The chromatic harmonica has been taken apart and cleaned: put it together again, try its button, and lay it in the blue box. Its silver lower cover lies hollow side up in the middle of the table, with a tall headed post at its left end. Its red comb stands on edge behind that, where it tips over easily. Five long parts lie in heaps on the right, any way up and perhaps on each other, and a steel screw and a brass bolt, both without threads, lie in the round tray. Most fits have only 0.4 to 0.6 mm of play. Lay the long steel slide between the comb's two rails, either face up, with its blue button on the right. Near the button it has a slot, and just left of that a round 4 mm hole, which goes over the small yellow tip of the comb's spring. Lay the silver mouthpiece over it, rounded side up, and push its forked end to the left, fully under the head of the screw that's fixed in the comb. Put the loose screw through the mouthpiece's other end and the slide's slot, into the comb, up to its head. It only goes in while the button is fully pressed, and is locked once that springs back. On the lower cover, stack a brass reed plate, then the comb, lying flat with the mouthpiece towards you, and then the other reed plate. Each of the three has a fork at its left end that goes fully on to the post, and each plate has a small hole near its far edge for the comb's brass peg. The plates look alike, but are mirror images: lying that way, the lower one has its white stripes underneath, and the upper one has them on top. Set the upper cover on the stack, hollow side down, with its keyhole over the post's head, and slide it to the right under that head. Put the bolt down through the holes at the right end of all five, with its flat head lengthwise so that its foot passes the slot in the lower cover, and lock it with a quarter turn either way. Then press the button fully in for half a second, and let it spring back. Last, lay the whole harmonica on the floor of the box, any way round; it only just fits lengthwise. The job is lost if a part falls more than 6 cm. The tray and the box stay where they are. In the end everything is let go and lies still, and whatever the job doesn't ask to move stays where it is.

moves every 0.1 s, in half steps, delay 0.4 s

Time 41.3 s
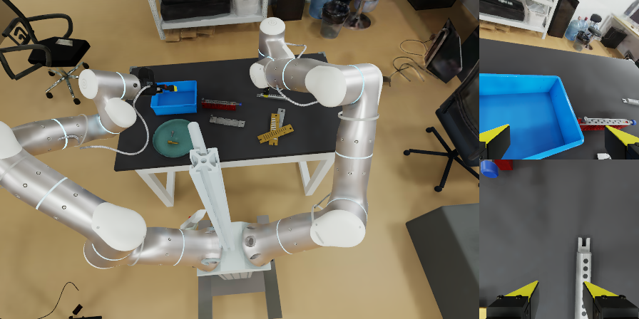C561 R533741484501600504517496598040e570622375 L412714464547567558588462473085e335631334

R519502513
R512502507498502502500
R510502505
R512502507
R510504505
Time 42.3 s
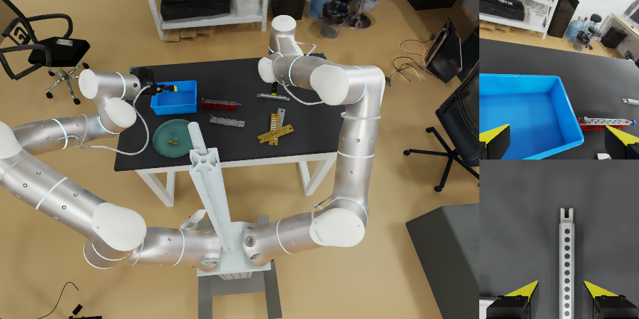C561 R543744489500600500519500598040e574625378 L412714464547567558588462473085e335631334

hold
R502516502
R502534502
R502548500
R500554496
R498546494
R499538492
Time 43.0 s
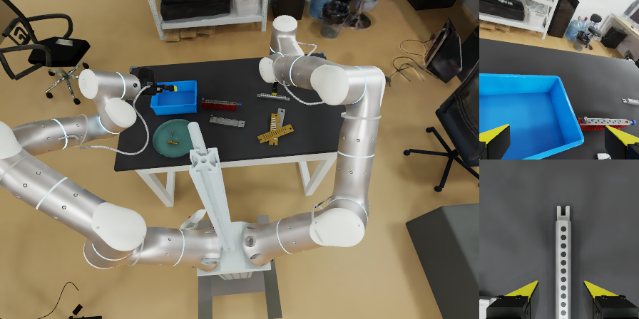C561 R544745490499600501519499598040e574626379 L412714464547567558588462473085e335631334

R496526494
R496520496
R496514496498500500460
R496508496498500500460
R496502498498500500473
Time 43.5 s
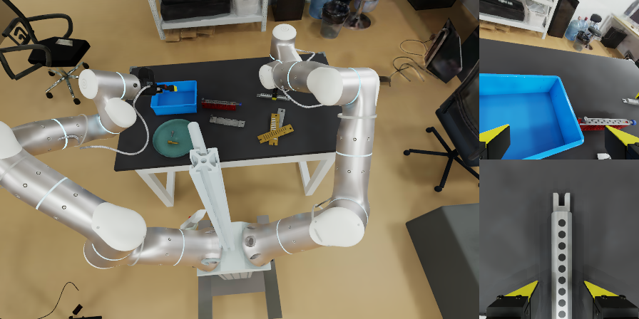C561 R545754490500600501519499598040e573630382 L412714464547567558588462473085e335631334

R496502500498500500481
R496502500500500500481
R496502500500500500481
R498496498
R498488498
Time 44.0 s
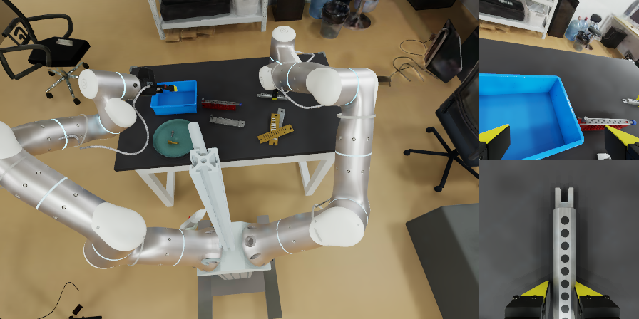C561 R545756490500600500520500598020e573631383 L412714464547567558588462473085e335631334

R498470500
R498452504
R497436508
R497428508
R497450508
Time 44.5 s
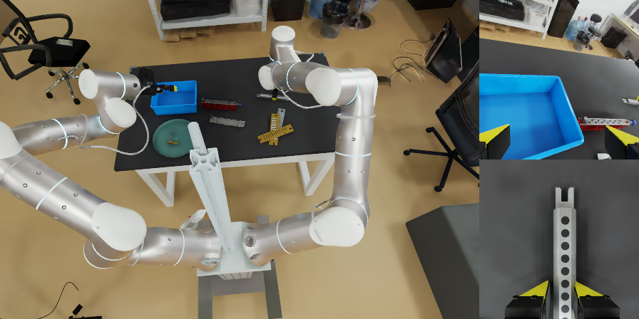C561 R545756489500600499519501598020e573631383 L412714464547567558588462473085e335631334

R497474508
R502494502
hold
hold
R475492490
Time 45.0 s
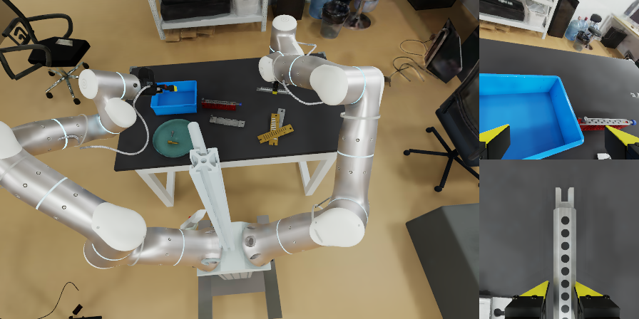C561 R544745490500600499519501598020e574626379 L412714464547567558588462473085e335631334

R445488480500498500490
R423484475500494498490
R441490480
R443490480
R441488478
R425484477500496500490
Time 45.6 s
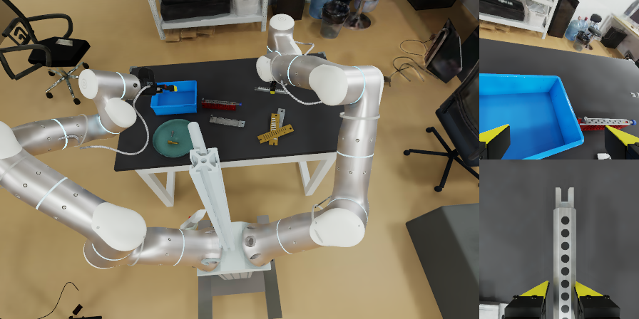C561 R539743488500600500520500598020e573625378 L412714464547567558588462473085e335631334

R443490482
R443490484
R439488482
R423484477502496500490
R441488484
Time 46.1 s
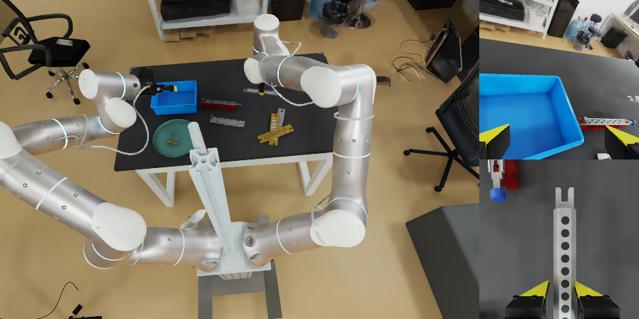C561 R525739483501600499518500598020e566623376 L412714464547567558588462473085e335631334

R445490482
R439492480
R423488475500496498490
R441488484
R443490484
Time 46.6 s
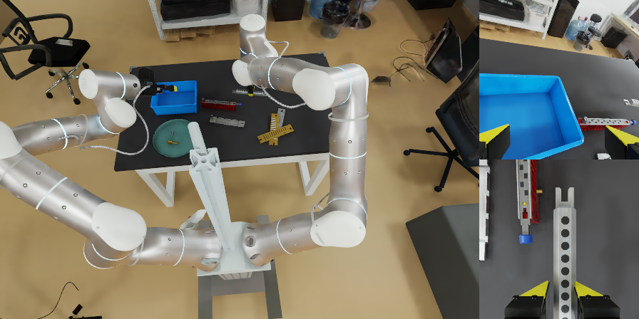C561 R511737479501600500517500599020e561622374 L412714464547567558588462473085e335631334

R439492482
R423490477
R441492482
R443494484
R439498482500498498490
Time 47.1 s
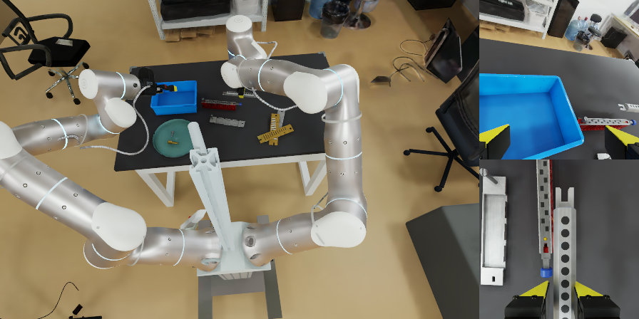C561 R499735474502600500516500599020e554622372 L412714464547567558588462473085e335631334

R431498479
R439498482e478510501
R459510489e486512505
R472522494500496500490
R482528495
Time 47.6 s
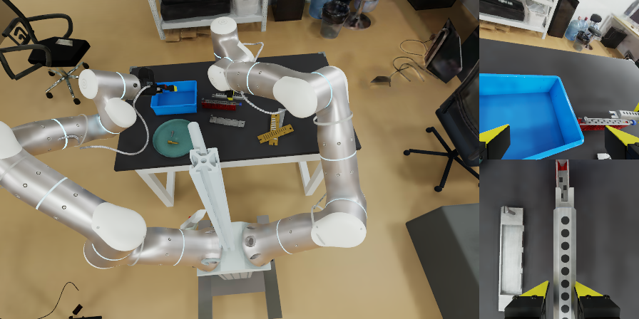C561 R485733470503600500515500599020e548623371 L412714464547567558588462473085e335631334

R484524495
R488512499
R494512502
R498512502
R500516500
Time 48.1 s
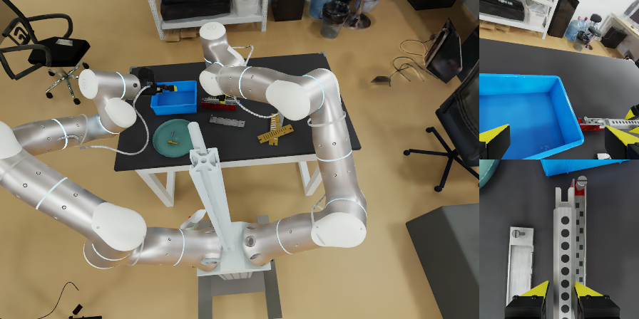C561 R477736467503600500513500599020e543626371 L412714464547567558588462473085e335631334

R500518498
R500520498
R502518498
R502512500
R502508500
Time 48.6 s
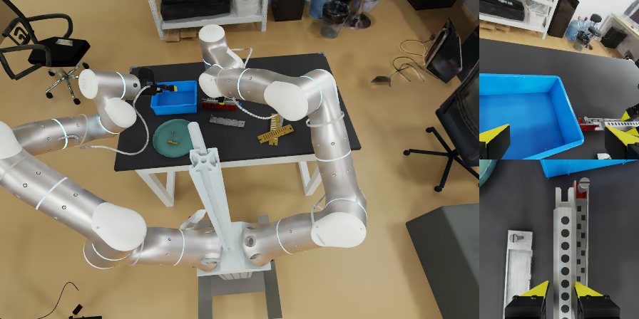C561 R475739467503600500513499599020e542627371 L412714464547567558588462473085e335631334

R502504500
hold
hold
hold
hold
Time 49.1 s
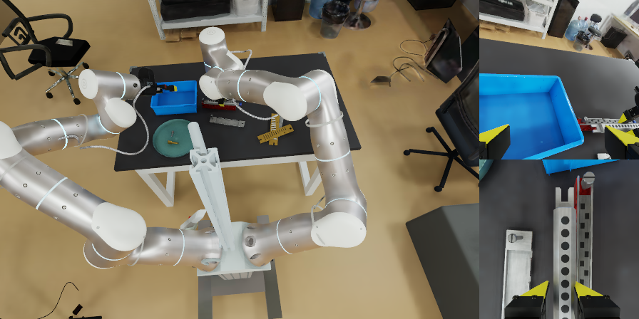C561 R476741467503600500513500599020e542628372 L412714464547567558588462473085e335631334

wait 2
R501502514
R502500526
R502502524
R499502516
R495506512
R495508514
R493508512
R490504507
R490502503
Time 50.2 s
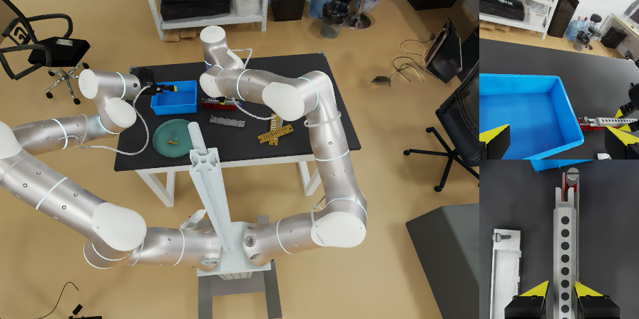C561 R476742471503600500513499599020e541630374 L412714464547567558588462473085e335631334

R490502501
R494502500
R496502500
R496502498
R496504498
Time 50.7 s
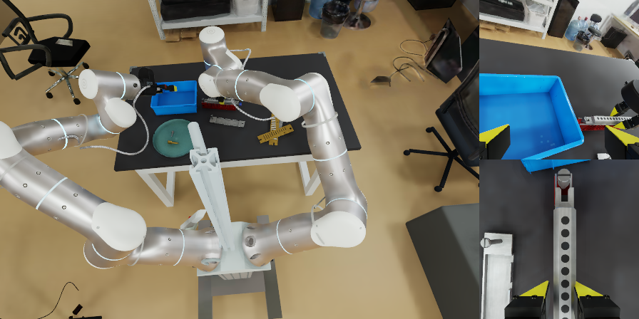C561 R475744473503600500513499599020e540633375 L412714464547567558588462473085e335631334

R494504498
R494504498
R492504497
R490502497
R488502497
R488502499498500502490
R488502499
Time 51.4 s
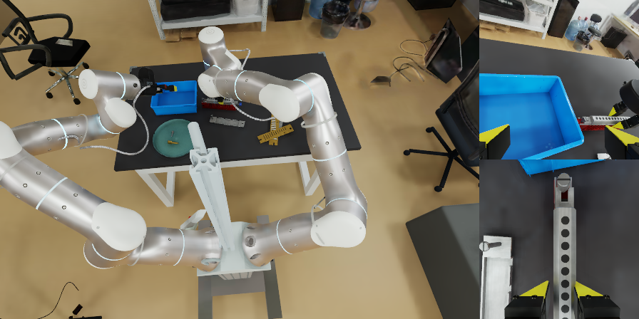C561 R474744473503600501513499599020e539633375 L412714464547567558588462473085e335631334

R490502499
R490502499
R490502497
R490502497500500504490
R490502497
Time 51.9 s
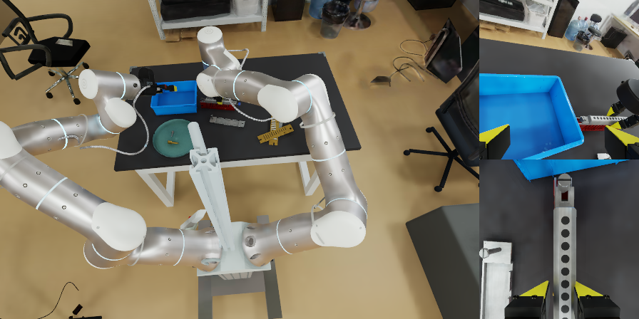C561 R472744473503600500513500599020e538635376 L412714464547567558588462473085e335631334

R494502498
R496500498
hold
R498500496
R498500496
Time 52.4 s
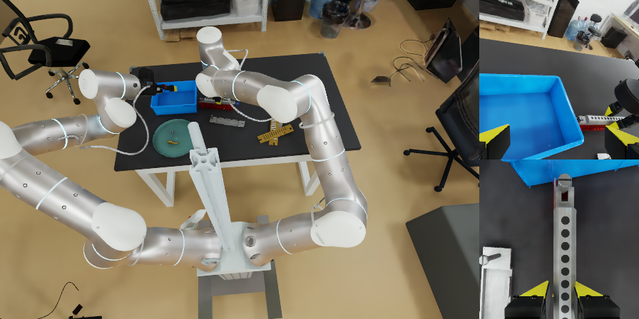C561 R471744474501600500513499599020e538635376 L412714464547567558588462473085e335631334

R498500496
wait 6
R494500498498500498490
R490500495
R488500499500502498490
R490500501
R490502503
R490502503
R490502503
R492502503
